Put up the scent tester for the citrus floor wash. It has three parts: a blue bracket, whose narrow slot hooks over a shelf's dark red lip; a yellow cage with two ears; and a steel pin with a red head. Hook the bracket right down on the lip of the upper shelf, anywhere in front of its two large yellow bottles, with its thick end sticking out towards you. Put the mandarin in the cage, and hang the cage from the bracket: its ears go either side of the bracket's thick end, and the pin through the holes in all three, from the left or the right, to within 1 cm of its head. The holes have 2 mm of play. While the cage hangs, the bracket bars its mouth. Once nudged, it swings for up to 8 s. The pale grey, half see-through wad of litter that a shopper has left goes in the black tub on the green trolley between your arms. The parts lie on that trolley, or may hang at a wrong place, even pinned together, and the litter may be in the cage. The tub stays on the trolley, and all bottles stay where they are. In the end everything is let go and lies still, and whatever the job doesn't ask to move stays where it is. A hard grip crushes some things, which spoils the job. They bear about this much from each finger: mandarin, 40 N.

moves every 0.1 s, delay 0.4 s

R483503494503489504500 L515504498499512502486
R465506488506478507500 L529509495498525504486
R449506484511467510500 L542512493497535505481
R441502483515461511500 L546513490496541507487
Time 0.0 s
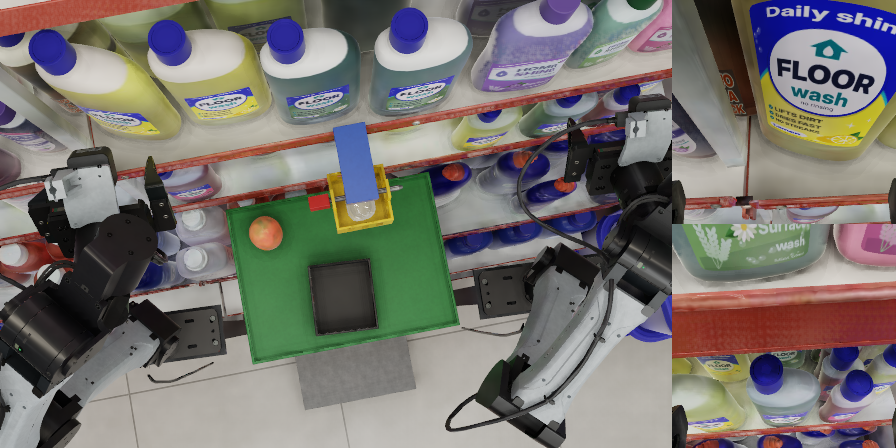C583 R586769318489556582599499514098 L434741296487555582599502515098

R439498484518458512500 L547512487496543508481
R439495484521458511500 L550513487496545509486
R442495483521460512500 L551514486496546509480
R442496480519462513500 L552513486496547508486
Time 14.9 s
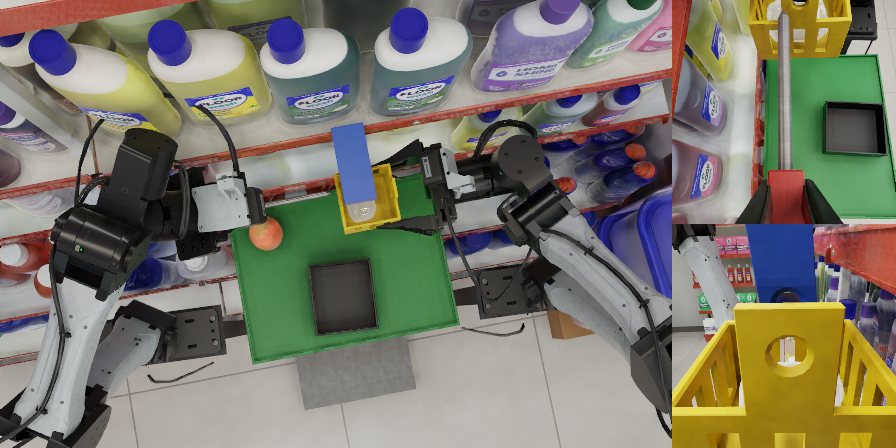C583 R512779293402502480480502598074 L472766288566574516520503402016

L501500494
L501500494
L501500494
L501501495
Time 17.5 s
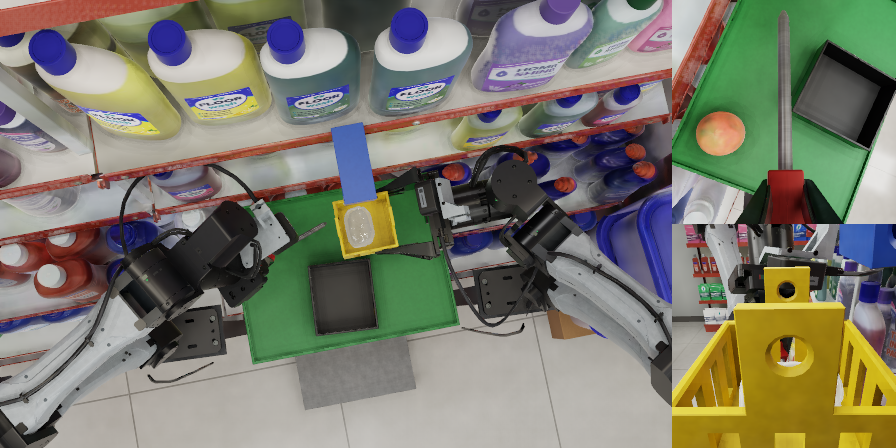C583 R512786284402507479479500598074 L475803274544589514558484420016

R495514498534498484490 L497529506510476499490
R494517500535496483490 L498527507511477498490
R494519502535494482490 L498524507513480497490
R495521503534492481490 L499522507514482496490
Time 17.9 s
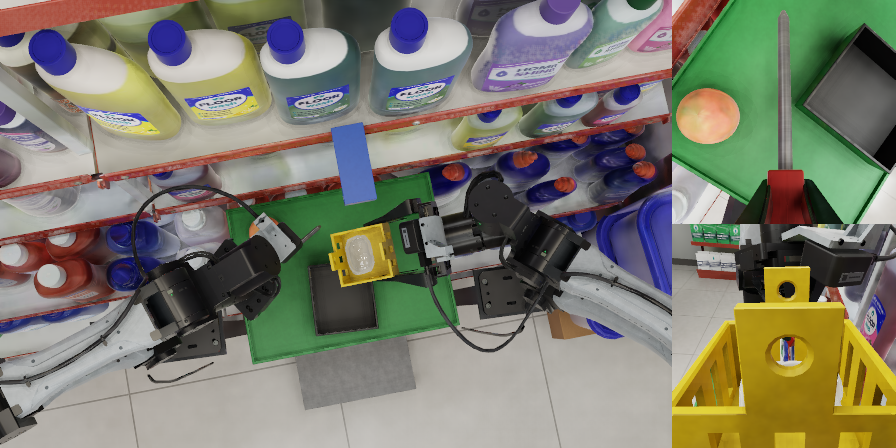C583 R512797275406530481477489597074 L475816271537590522572487431016

R495518505533490482490 L500520507516485496490
R494517505532489483490 L501519508517487497490
R494516503532487483490 L500515509517490497490
R494516503531486482490 L500511509517492498490
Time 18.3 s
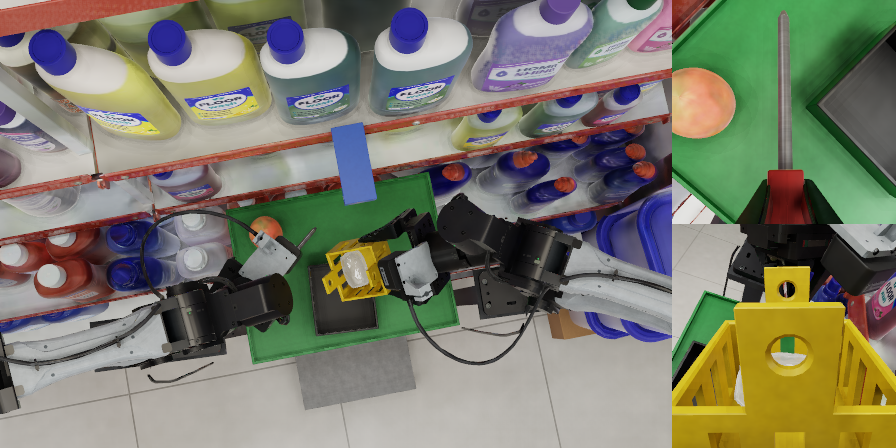C583 R512804272417555487464466587074 L476827268534588533580491441016

R493513504530485483490 L500504510515494498490
R492513504530484484490 L501500510513495498490
R492511503527485486490 L501496510511495497490
R493510503524486487490 L501495509509495498490
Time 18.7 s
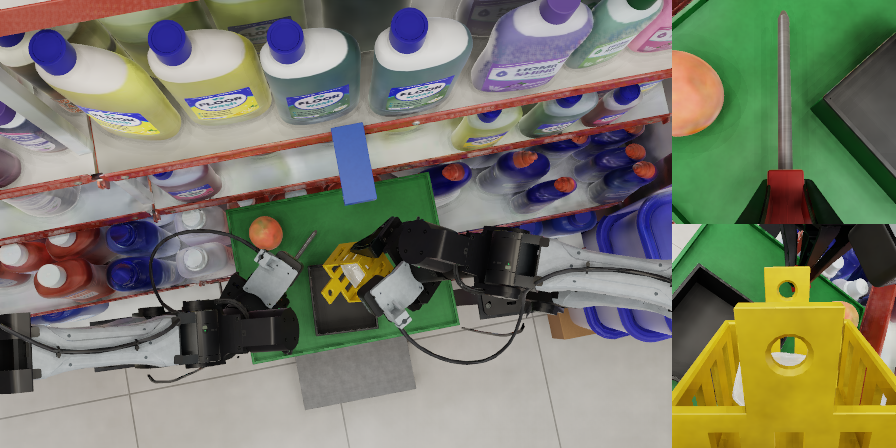C583 R511812272434575497444453568074 L477836267534583544583495444016

R494506503518489490490 L501494509508496498490
R495504502514492493490 L502494508507496497490
R496502502509495496490 L502493507506496497490
R497501501505497498490 L501494507506497498490
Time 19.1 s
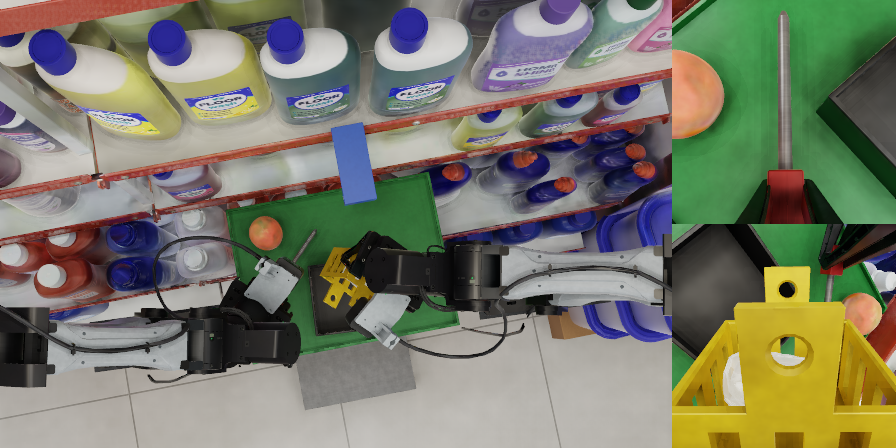C583 R510817271449586509424450543074 L477838267534580550583499445016

R498500500 L501495507505497498490
R498500498 L501496505504498499490
R498500498 L500498503503499500490
R498500498 L500499502
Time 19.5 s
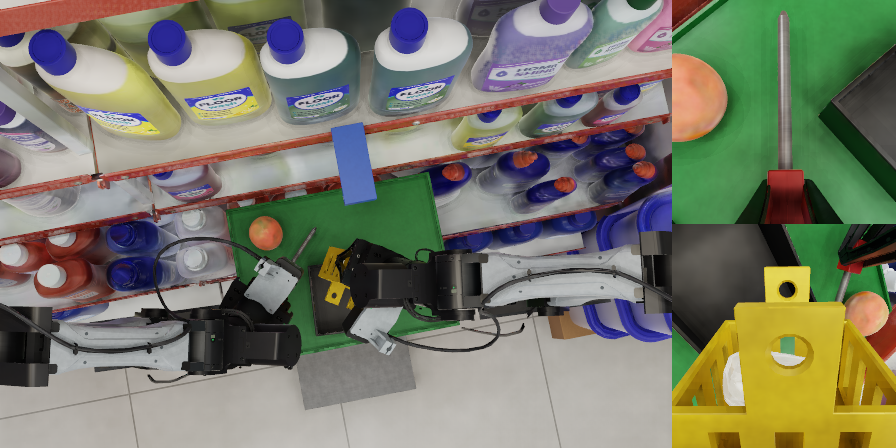C583 R509818272454587517418451530074 L477838268533579552584500446016

R499500498
hold
hold
hold
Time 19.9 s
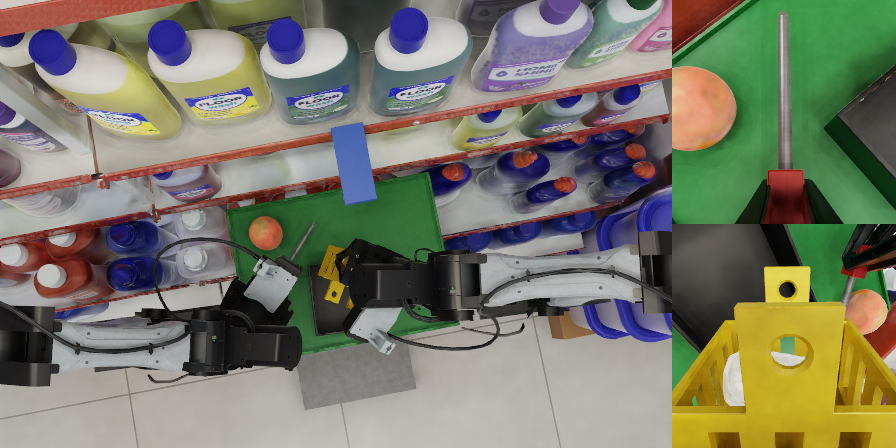C583 R508818272454587518417451528074 L477837269533576556585502447016

hold
R499501497506500498490 L500505499
R498502494512500496490 L500510499
R497502493518501494490 L498515500
R497502497520504495490 L496517500
R495501499522505496490 L496516500
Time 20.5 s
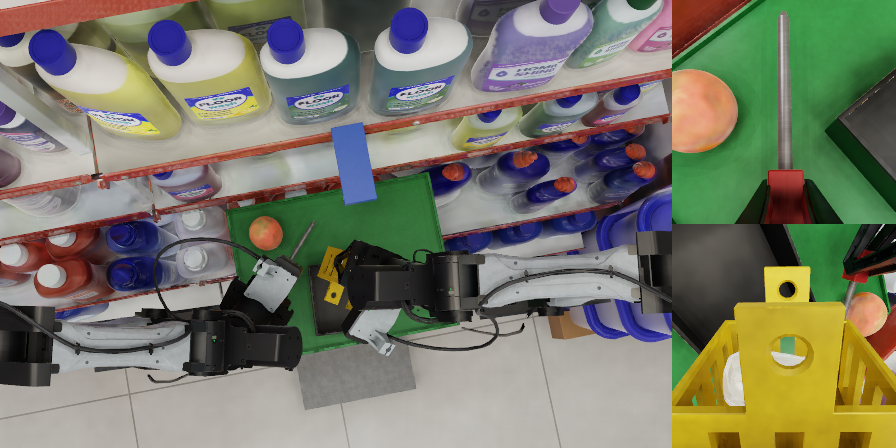C583 R508818272455587518417452527074 L478836269534576556585501448016

R495501501524506497490 L496515500
R495502500525506497490 L497513500
R495503500526506498490 L497511500
R494503499526505499490 L496510499
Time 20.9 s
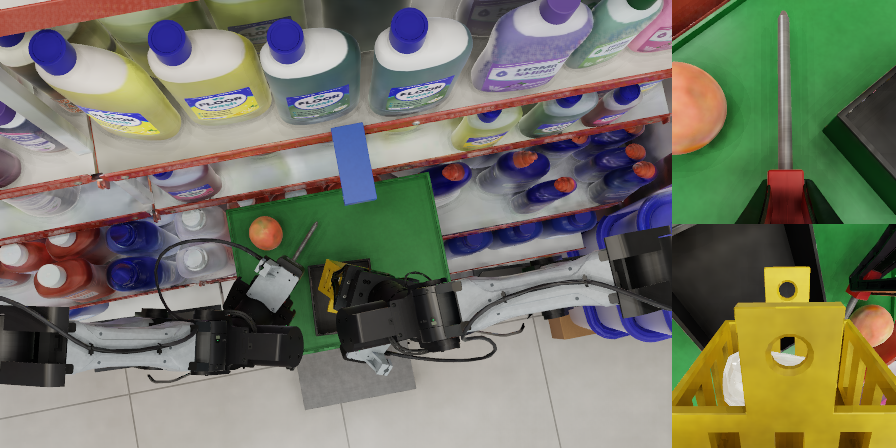C583 R508820267462587531411456514074 L478840269534575556585500448016

R493502499526505499490 L496508500
R493501500523504500490 L497507500
R493500500520504502490 L498506499
R494499501515503503490 L497505499
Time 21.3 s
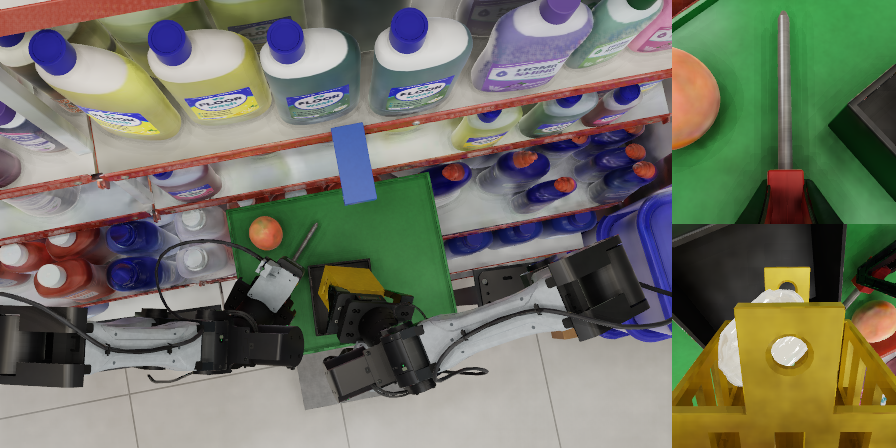C583 R507823264470580552407463503074 L478844269534575556585500448016

R495498501512503504490 L497504500
R497497503508503504490 L498503500
R498498504505502504490 L498503500
R499498505503502504490 L498503499
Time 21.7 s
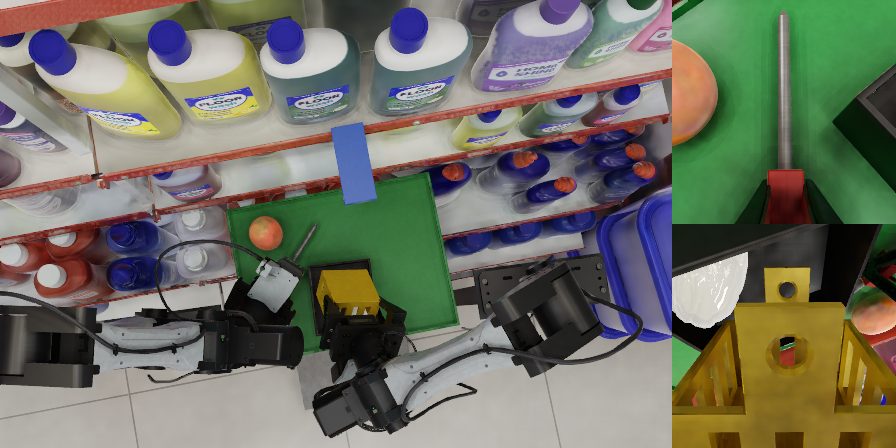C583 R505825261475568569405469495074 L478846269534576556585501448016

R500498504503501503490 L498502499
R500499504502501502490 L498502499499500501516
R501500504 L498502499499500501516
R501501503 L498502499499500501513
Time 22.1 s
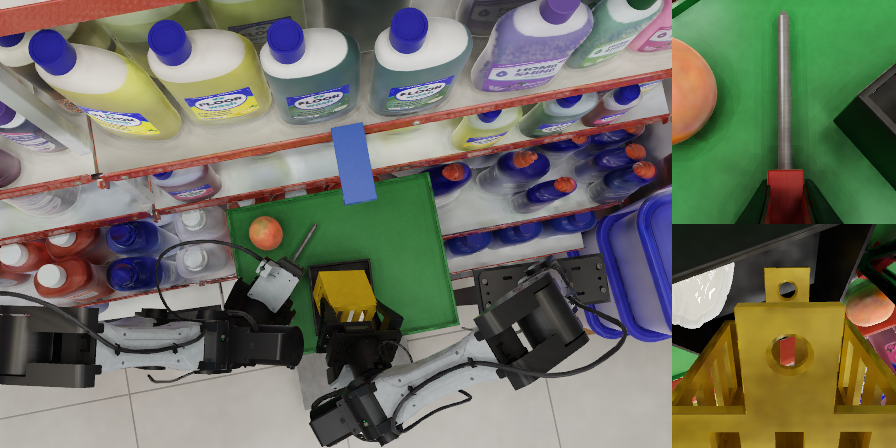C583 R504824261475563573405468495074 L478846269534575556585501448016

R502501503 L498502499
R502502502
R502502502
R502502502 L499491500
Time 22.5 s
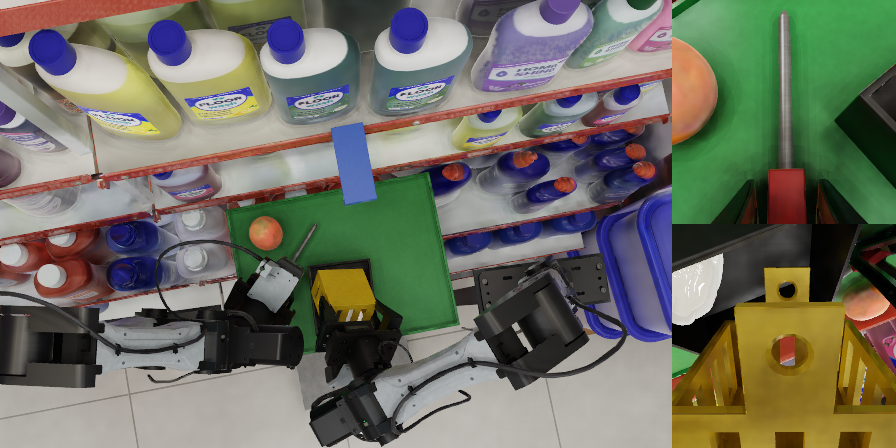C583 R504824261474561575406466495074 L478846269534575556585501448030

R502502502 L499482501
R502501501 L503469505498500498518
L509460508497501495518
L509456517494502496529
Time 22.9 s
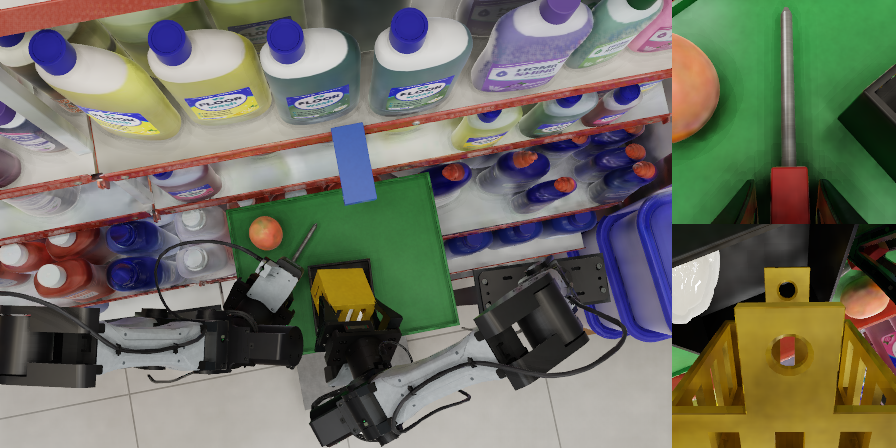C583 R504824261474561575406466495074 L477846269533576556585502448030

L505458522492504499521
L503465523491506501516
L503471522490509502507
L505477516492510501500
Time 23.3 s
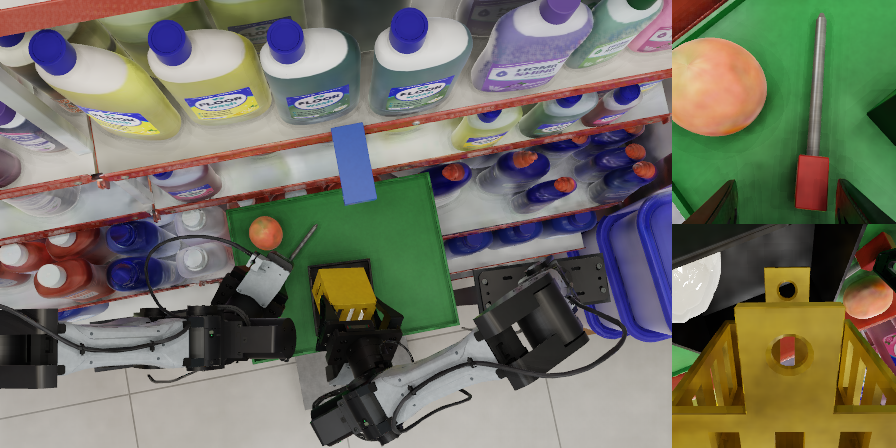C583 R504824262474561575406466495074 L472840272527579555587505450053

L508480512494511500500
L510485506496510499500
L511487503498508498500
L511487502500506497500
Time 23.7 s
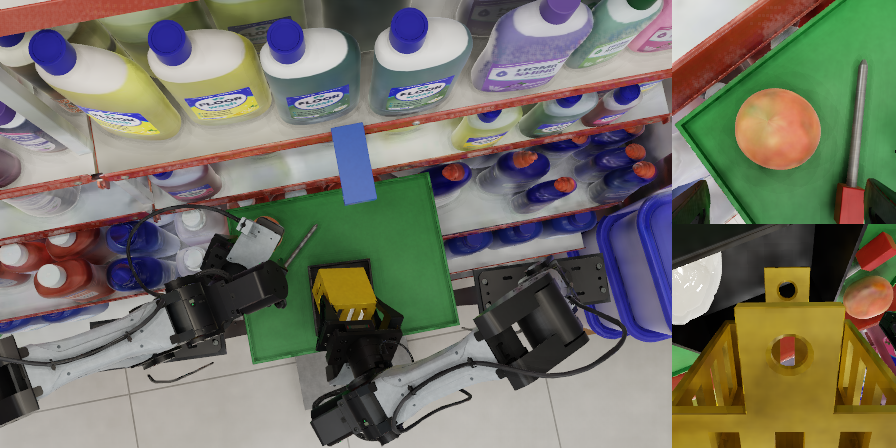C583 R504824262474561575406466494074 L468832280522585547589503454074

L510487503501504496500
L510487504502503496500
L509487505502502496500
L508489504502501497500
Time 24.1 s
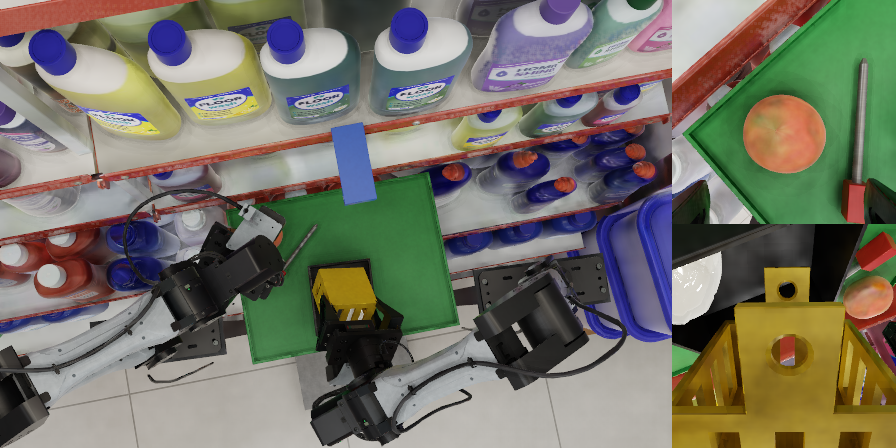C583 R504824262474561575406466495074 L468831281522589541586502448074

L505493503
L502496502
hold
hold
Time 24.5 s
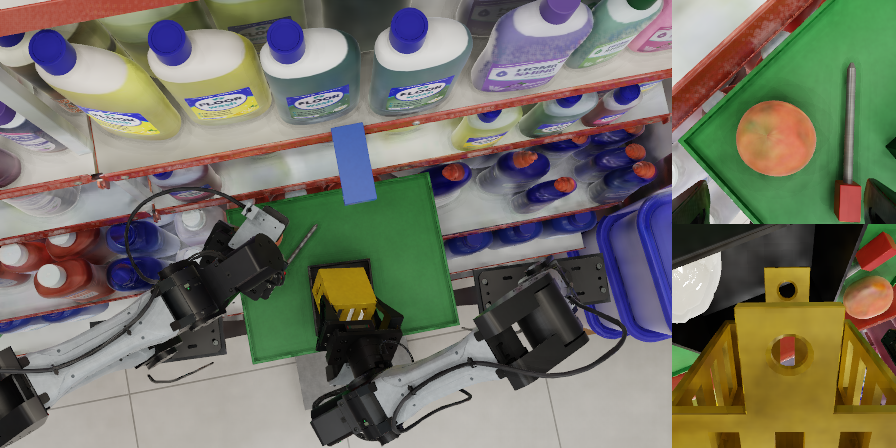C583 R504824262474561575406466495074 L470829282525588540584501446074

hold
L501512507500501499500
L502525514500503499500
L497537511498504502500
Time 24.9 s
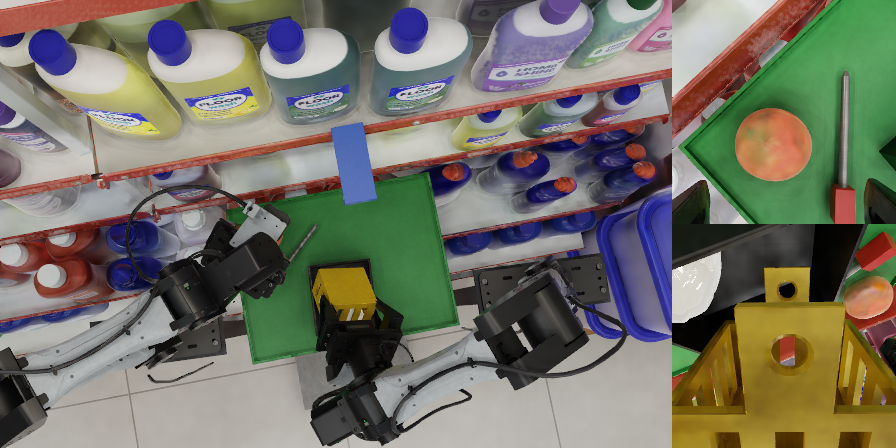C583 R504824262474561575406466495074 L470828282526588541584501446074

L490547501495505507500
L491541495496505506500
L492535492496504505500
L490530490496502505500
L490526491496501504500
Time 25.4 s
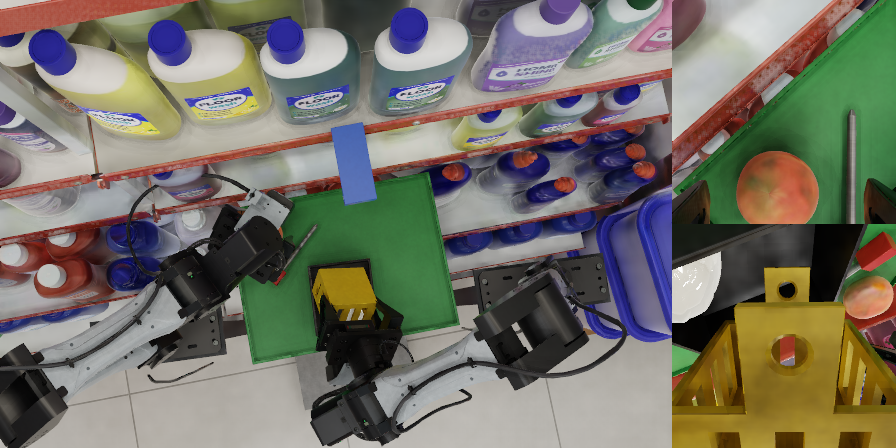C583 R504824262474561575406466495074 L473831289530585544584498446074

L490522492497501504500
L491520492497501504500
L491517492497500504500
L490515491497500504500
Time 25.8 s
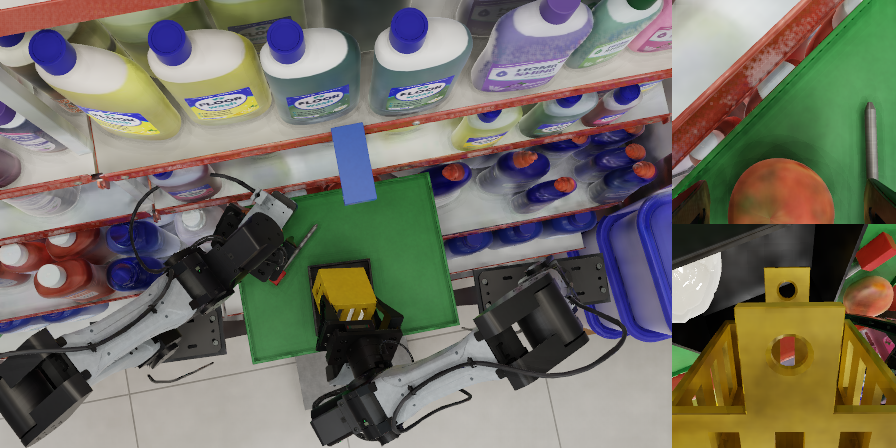C583 R504824262474561575406466495074 L473838289530585543583499444074

L491514491497500503495
L491514491497500503495
L491514491497500503493
L493510493498500502493
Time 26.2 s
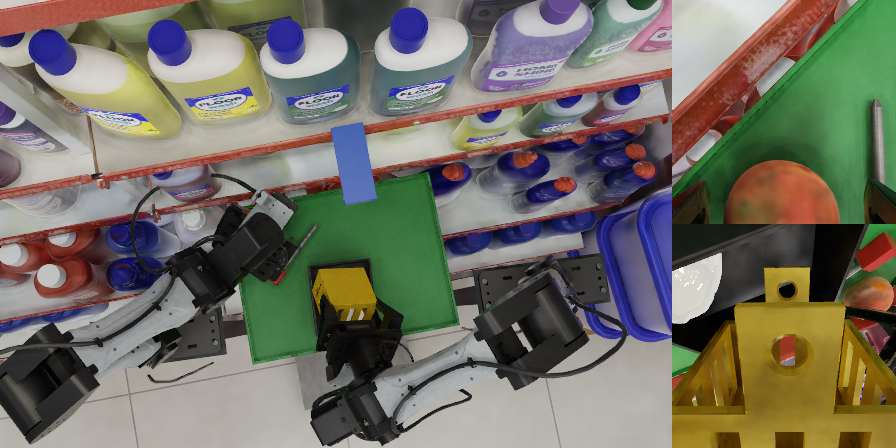C583 R504824261474561575406466495074 L473840289530586542582500443074

L497506496499500501493
L499503499499500500493
L500501500499500500493
L500501499499500500493
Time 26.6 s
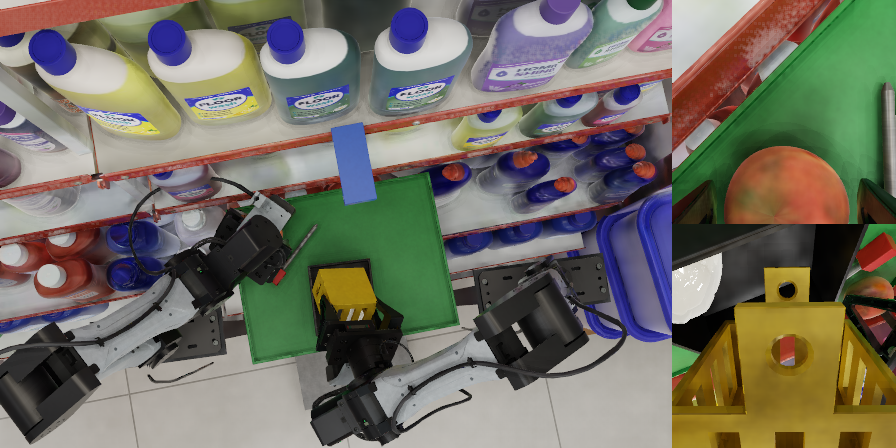C583 R504824261474561575406466495074 L471843288528587541582500443066

L500500500500500500493
L500500500500500500493
L499500500500500500493
L500500500500500500493
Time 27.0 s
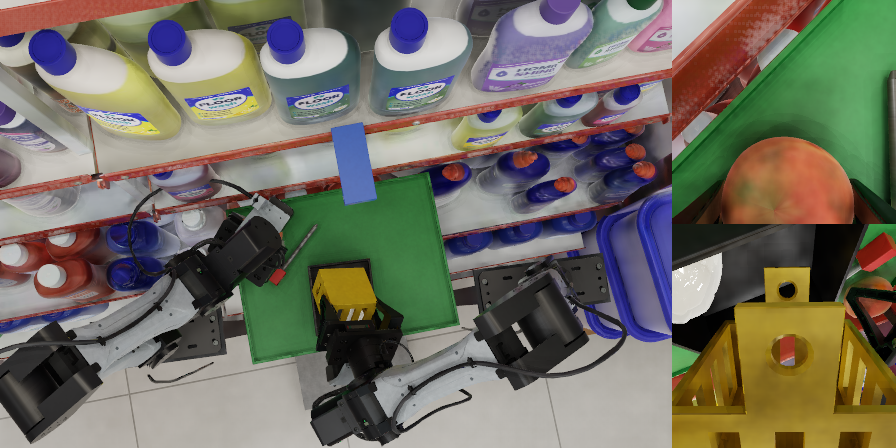C583 R504824261474561575406466495074 L471844287528587540582500443056

L500500500500500500493
L500500500500500500493
L500500500500500500495
L500500500500500500506
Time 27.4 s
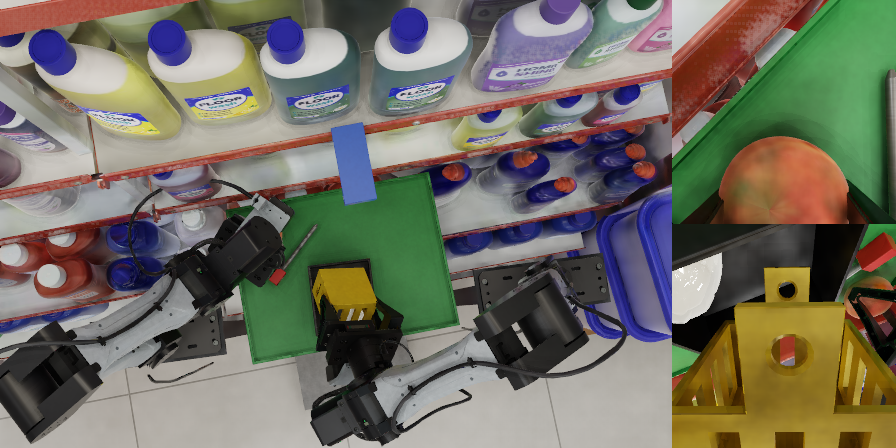C583 R504824261474561575406466495074 L471844287528587540582500443048

L500491500
L500481500
L501472502
L506466506503500497500
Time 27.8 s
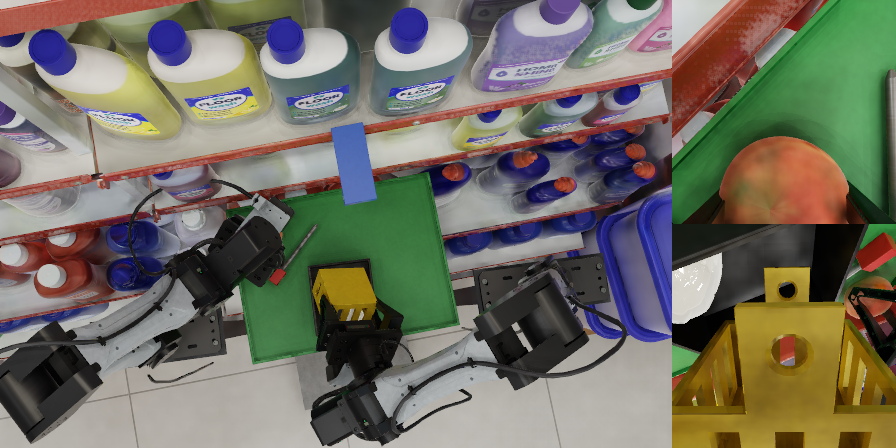C583 R504824261474561575406466495074 L471844287528587540582500443047

L511463510504500495500
L511464510504500495500
L510470508504500496500
L509474508504500496500
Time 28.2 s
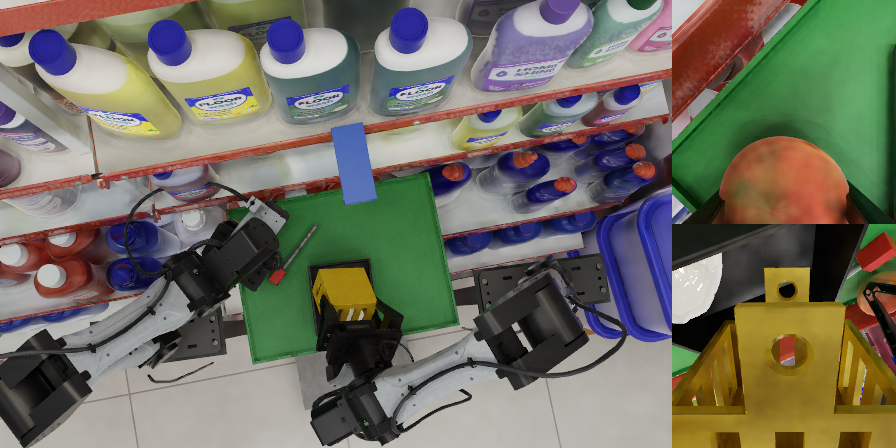C583 R504824261474561575406466495074 L468842285524590537582501443047

L508479507504500496500
L508482507504500496500
L507484507503500497500
L507484507503500497500
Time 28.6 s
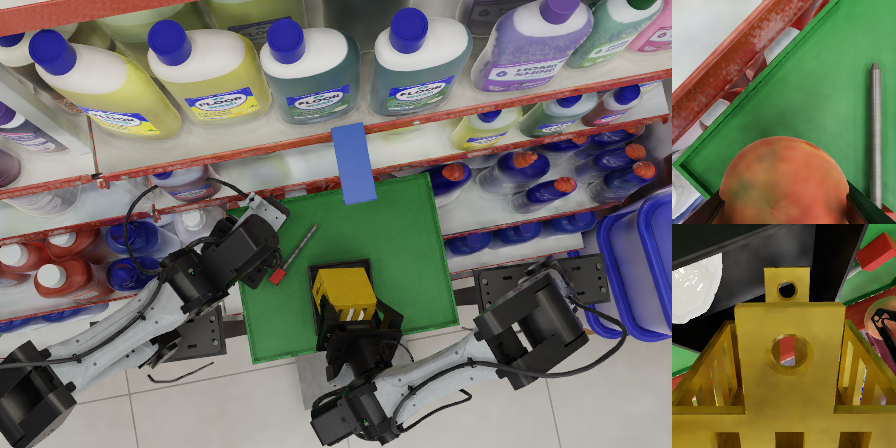C583 R504824261474561575406466495074 L469836285525589537582501443047

L507484506503500497500
L507485506503500497500
L506488505503500497500
L503493503
